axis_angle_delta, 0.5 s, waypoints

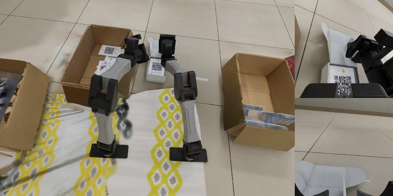R 693 -99 96, 97 -10 -21, -9 -99 7, 54. L 518 26 160, 75 -43 -50, -15 -85 51, 0. Camera -147 22 878, 48 0 -88, 4 -100 2

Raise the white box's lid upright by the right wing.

right position: 0.0 0.0 0.0; rotation: -0.58 0.11 0.81 0.2; gripper: 5.5
left position: 0.8 -1.5 -2.6; rotation: 0.22 0.96 0.16 2.7
